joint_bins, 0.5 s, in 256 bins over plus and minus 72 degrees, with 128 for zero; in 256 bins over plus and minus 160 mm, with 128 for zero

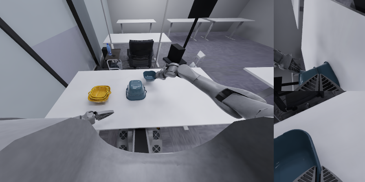R joints -38 -43 -44 -93 102 -24 -50, 549 -190 106, 66 8 -75, -22 -93 -30, 5. L joints 118 36 -33 -104 91 -70 34, 123 210 142, 48 -82 -30, -16 26 -95, 0. Base. Head 0 51. Camera -113 25 672, 63 0 -77, 0 -100 -1

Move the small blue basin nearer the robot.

102 105 140 95 134 140 125 0 128 128 128 128 128 128 128 0 128 128 128 128 128
